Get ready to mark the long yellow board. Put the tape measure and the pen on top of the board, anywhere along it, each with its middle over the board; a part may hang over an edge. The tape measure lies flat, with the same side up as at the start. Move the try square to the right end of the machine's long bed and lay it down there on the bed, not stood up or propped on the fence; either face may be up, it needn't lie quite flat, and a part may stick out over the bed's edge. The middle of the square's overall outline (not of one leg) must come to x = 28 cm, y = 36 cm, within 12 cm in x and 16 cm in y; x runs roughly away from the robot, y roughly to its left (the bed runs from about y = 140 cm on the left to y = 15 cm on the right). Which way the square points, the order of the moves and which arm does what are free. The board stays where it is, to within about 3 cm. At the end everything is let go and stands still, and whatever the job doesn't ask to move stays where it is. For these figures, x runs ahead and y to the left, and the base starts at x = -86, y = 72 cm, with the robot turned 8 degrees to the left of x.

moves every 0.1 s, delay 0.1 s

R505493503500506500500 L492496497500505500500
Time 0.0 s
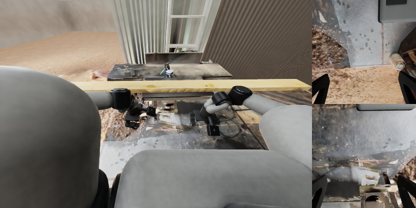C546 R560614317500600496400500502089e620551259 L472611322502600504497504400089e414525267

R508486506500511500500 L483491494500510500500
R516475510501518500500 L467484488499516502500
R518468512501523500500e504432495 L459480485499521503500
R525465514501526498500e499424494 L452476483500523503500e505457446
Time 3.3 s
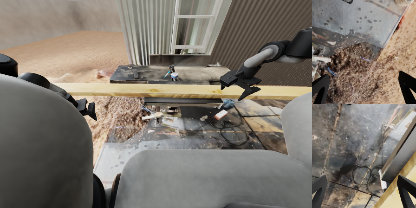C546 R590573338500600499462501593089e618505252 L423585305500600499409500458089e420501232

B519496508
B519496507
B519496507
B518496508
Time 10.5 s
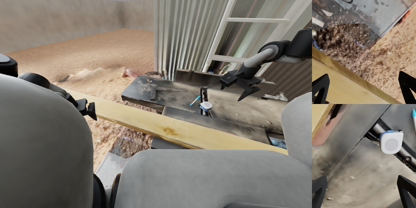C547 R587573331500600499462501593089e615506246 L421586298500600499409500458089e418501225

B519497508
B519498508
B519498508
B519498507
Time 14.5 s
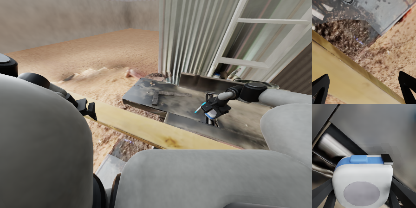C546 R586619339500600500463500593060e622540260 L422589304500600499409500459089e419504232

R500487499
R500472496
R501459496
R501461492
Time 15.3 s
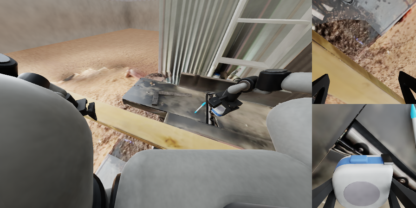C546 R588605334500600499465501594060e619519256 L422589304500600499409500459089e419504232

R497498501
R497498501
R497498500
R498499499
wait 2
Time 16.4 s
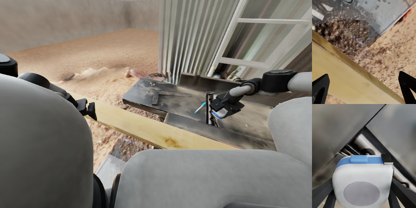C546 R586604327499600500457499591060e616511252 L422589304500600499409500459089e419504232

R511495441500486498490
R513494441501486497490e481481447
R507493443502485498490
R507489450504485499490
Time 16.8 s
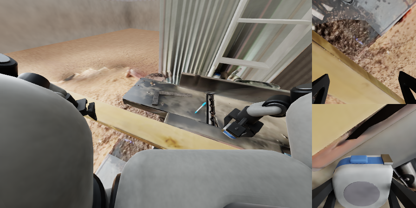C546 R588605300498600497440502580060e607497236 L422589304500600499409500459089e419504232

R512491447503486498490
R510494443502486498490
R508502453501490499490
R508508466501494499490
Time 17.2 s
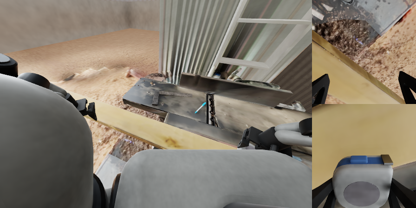C546 R590603278499600499425500566060e597494217 L422589304500600499409500459089e419504232

R506515481e499512484
R503517490e508516490
R504513502
R503510503
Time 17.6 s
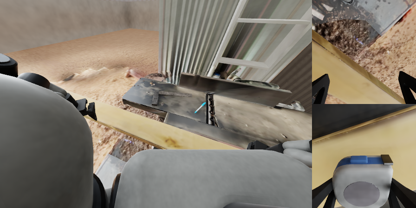C546 R591609270498600499422499563060e594497210 L422589304500600499409500459089e419504232

R505507501501501499531
R503504499500501499531e502506496
R503502499500501499528e501505496
R504501500500501499508
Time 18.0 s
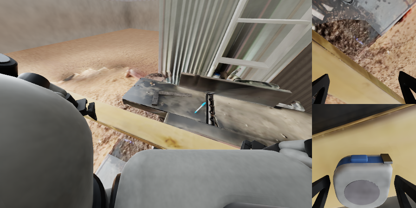C546 R591610271499600501422499562085e596499211 L422589304500600499409500459089e419504232

R503501499
R503502499
R502502499
hold
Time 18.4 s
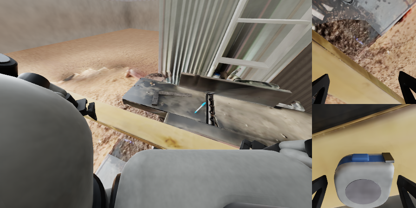C546 R592610271500600501422500563089e596499210 L422589304500600499409500459089e419504232

hold
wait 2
R500488500
R500476501
R498465516
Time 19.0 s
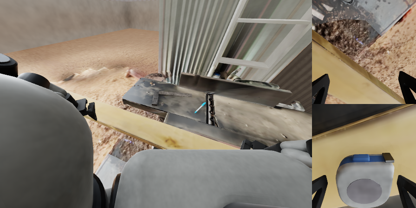C546 R592608271499600500423500564089e596499210 L422589304500600499409500459089e419504232

R493462531e507506498
R488479549500500500490e528512522
R486497560500500500490
R487506566500501499485
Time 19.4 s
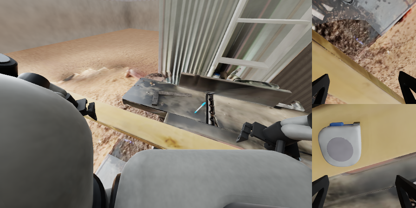C546 R590597285499600500424500566082e599501213 L422589304500600499409500459089e419504232

R483509562499501501491
R484510562499502501486
R484510562500502500491
R483510562499501500486
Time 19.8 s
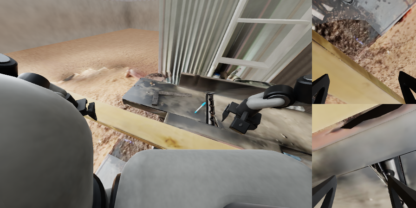C546 R586600311500600500427500569062e612508237 L422589304500600499409500459089e419504232

R483509562499501501491
R483509563500502501486
R482509562500502501491
R482509560499502501487
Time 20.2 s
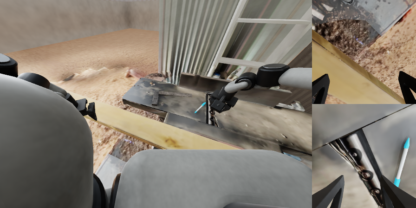C546 R581603337501600500430500572043e615519260 L422589304500600499409500459089e419504232

R483509557499502501492
R487517537
R490524518
R496517505
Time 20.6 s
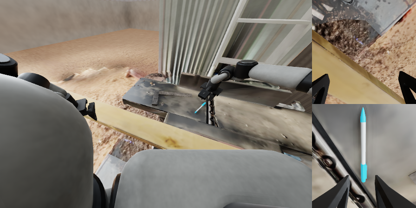C546 R576607357499600500432499574032e612530277 L422589304500600499409500459089e419504232

R500507502
hold
hold
hold
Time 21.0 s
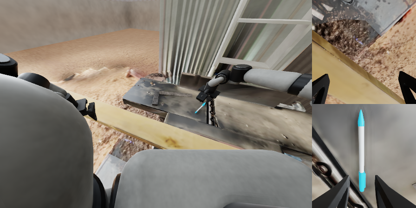C546 R576611357500600498433501574032e611533278 L422589304500600499409500459089e419504232

hold
hold
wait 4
R499511499
R499521497500499499500
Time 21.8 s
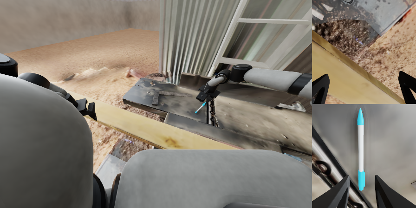C546 R576611357500600500432500573032e611533279 L422589304500600499409500459089e419504232

R499525497
R499527495
R500519498
R500514498
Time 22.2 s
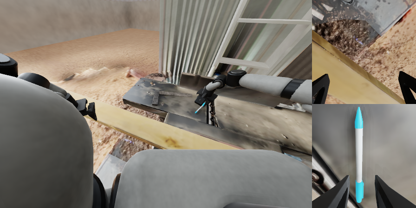C546 R576618357501600500431500572032e611536280 L422589304500600499409500459089e419504232

R500508498
R500505498
R500503499500501500468
R501503499500501500468
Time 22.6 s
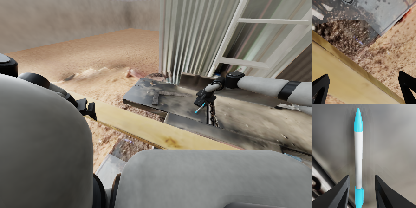C546 R575620357500600500431500572025e610538280 L422589304500600499409500459089e419504232

R501503498499501500482
R501505496
R501504496
R501504497
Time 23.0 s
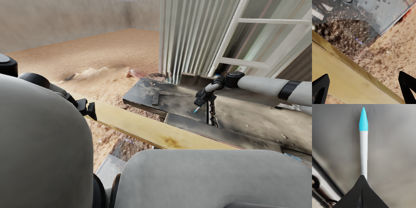C546 R575620358500600501431499572000e610537280 L422589304500600499409500459089e419504232

R501496497
R501489497
R497473496
R495458498
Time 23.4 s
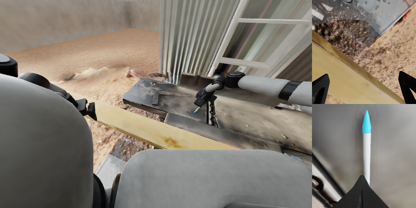C546 R575619356500600498432502573000e611536279 L422589304500600499409500459089e419504232

R490457498
R489467495
R492480497
R497491499
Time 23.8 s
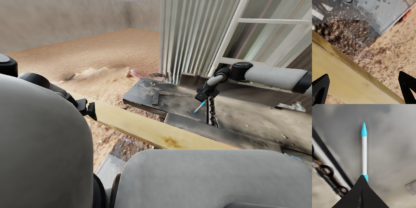C546 R572606354500600499431501573000e611530277 L422589304500600499409500459089e419504232

R500496501
R500496501
R500496501
R500496501
R500497500
R499497501
R499498501
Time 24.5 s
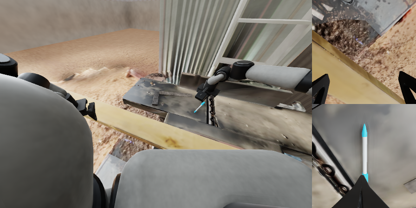C546 R572605354500600499432501573000e612530276 L422589304500600499409500459089e419504232

hold
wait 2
R502509505501499500520
R506518510501499500520
R507530512500499501528
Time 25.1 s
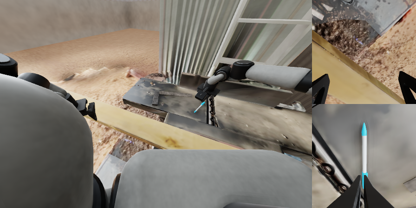C546 R572606355501600500431501573011e611530277 L422589304500600499409500459089e419504232

R506536509499499501514
R501530505500499501508
R499523502
R500516501
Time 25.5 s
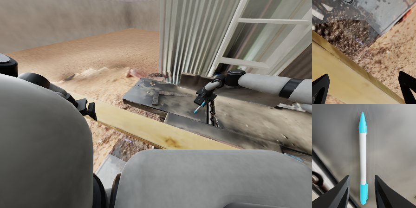C546 R574618357500600499431501572032e610537280 L422589304500600499409500459089e419504232

R501513501
R501508500
R500505500
R500503500
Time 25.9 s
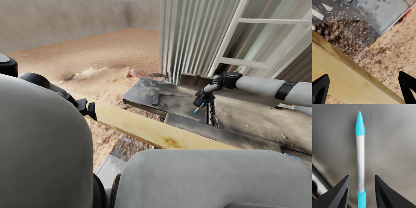C546 R574621358500600500431500572032e610538281 L422589304500600499409500459089e419504232

R501503500
R501502501
R501502501
R500502500
R500502499
hold
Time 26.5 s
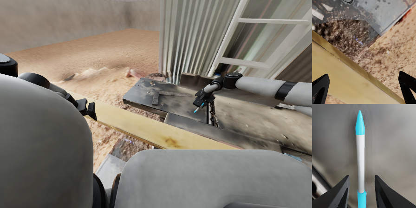C546 R574621358500600500431500572032e610539281 L422589304500600499409500459089e419504232

hold
R500502500
R501503499500499499500
R501503499499499500468
R500501500500500500468
R499501499500500500482
R500500499500500500493
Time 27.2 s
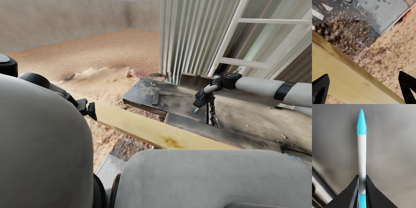C546 R575622358500600500430500571008e610539281 L422589304500600499409500459089e419504232

R500500500500500500492
R499500499500500500492
R500501499
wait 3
R500493500
R499485500
R498471498
R497460497
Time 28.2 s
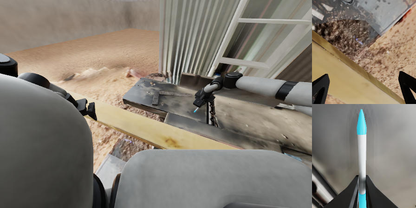C546 R573619357500600500429500571008e610537281 L422589304500600499409500459089e419504232

R494463495
R491472492
R495486493
R500496496
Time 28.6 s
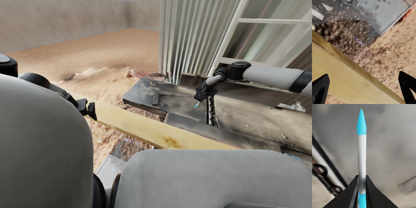C546 R570606355499600501429499571008e611531278 L422589304500600499409500459089e419504232

R504499499
R503500499
R502500499
R502500499
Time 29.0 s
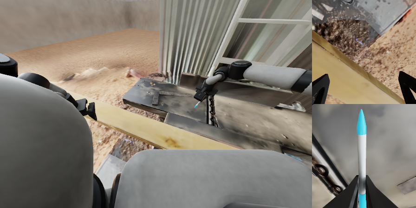C546 R570606355500600501429499570008e611530277 L422589304500600499409500459089e419504232

hold
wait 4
R491500492
R481500484
R463498472
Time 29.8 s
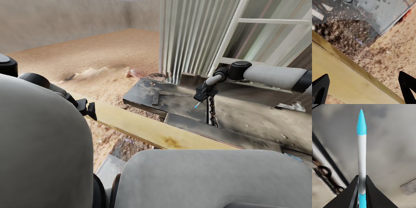C546 R569606353501600500430501572008e611530277 L422589304500600499409500459089e419504232

R455496467
R450496463
R450496464
R448496463
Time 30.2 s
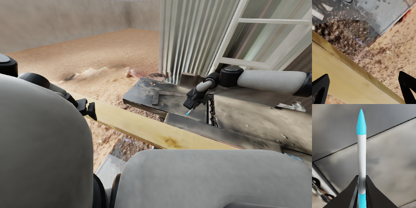C546 R552606338501600499431502572008e611528276 L422589304500600499409500459089e419504232

R447496463
R446496461
R446496461
R445495462
